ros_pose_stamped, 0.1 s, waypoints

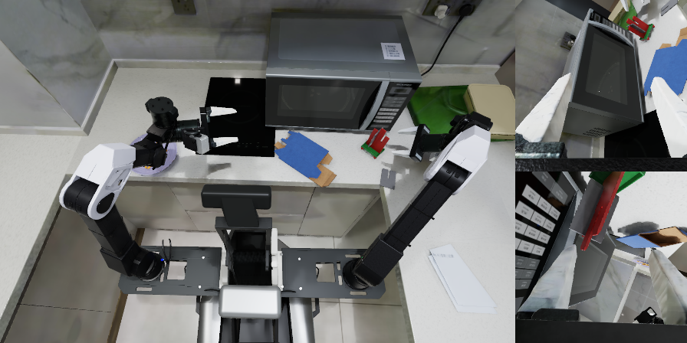R 403 -474 131, 46 59 -66, -89 33 -33, 71. L 329 67 294, 23 -97 -12, -47 0 -88, 77. Camera -147 -36 888, 49 3 -87, 4 -100 -2
right_pose: {position: {x: 0.4031, y: -0.4737, z: 0.1310}, orientation: {x: -0.573, y: 0.710, z: 0.092, w: 0.400}}
right_gripper: {position: 0.0712}
left_pose: {position: {x: 0.3291, y: 0.0672, z: 0.2938}, orientation: {x: 0.259, y: -0.702, z: 0.659, w: 0.079}}
left_gripper: {position: 0.0769}

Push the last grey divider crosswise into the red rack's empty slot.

right_pose: {position: {x: 0.3879, y: -0.4693, z: 0.1210}, orientation: {x: -0.681, y: 0.647, z: 0.037, w: 0.342}}
right_gripper: {position: 0.0719}
left_pose: {position: {x: 0.3292, y: 0.0661, z: 0.2935}, orientation: {x: 0.266, y: -0.703, z: 0.655, w: 0.080}}
left_gripper: {position: 0.0771}
